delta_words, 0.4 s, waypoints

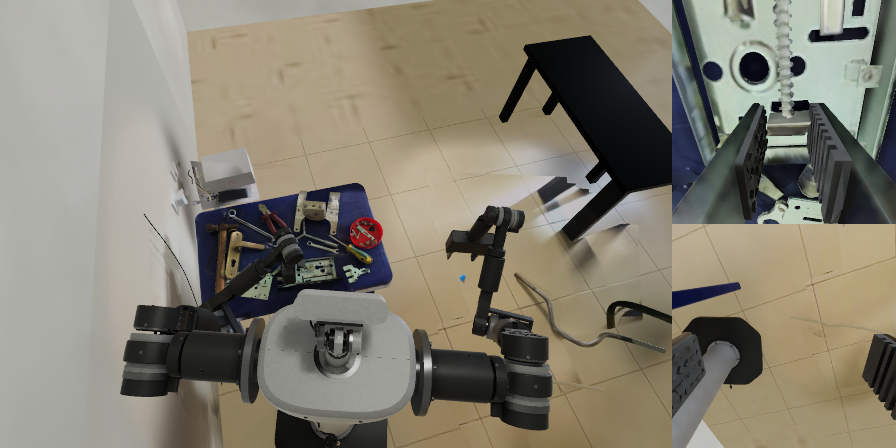R 464 1320 622, -3 100 -1, 100 3 -7, 80. L -141 1376 580, 1 100 0, 9 0 -100, 21. Camera 1401, 1 87 49, 100 -2 0

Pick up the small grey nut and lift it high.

R right 2 up 1 away 2 L down 2 near 1 tipaway 0 open 15
